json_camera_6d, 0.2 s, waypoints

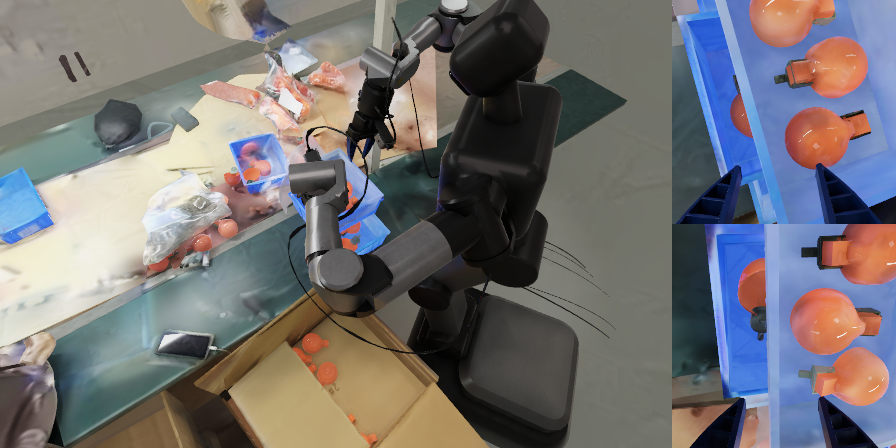R 65 -212 1236, -20 69 69, -81 28 -51, 44. L -26 -69 1132, 4 11 99, 92 -38 1, 45. Camera 1148, 0 -59 -81
{"right": {"position": [0.065, -0.212, 1.236], "rotation": [0.549, 0.666, -0.505, -0.811, 0.280, -0.513], "gripper": 0.044}, "left": {"position": [-0.026, -0.069, 1.132], "rotation": [-0.383, -0.916, 0.117, 0.923, -0.385, 0.006], "gripper": 0.045}}

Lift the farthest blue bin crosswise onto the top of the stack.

{"right": {"position": [0.067, -0.221, 1.225], "rotation": [0.553, 0.664, -0.503, -0.810, 0.286, -0.512], "gripper": 0.045}, "left": {"position": [-0.029, -0.078, 1.119], "rotation": [-0.382, -0.918, 0.110, 0.924, -0.383, 0.013], "gripper": 0.045}}
